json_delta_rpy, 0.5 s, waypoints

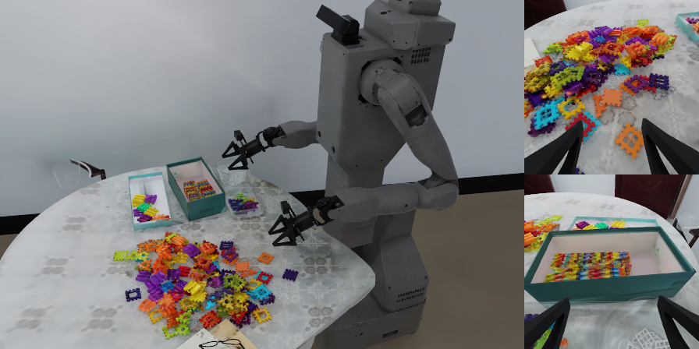R 449 -246 141, 93 -2 -37, -2 -100 0, 89. L 435 234 120, 89 -11 -44, -16 -98 -8, 60. Camera 942 1492 1309, -29 -77 -56, -94 35 0

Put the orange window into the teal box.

{"left": {"position": {"x": 5.4, "y": 0.2, "z": -12.8}, "rotation": {"roll": 15.0, "pitch": 9.6, "yaw": -27.0}, "grip": 0.68}}
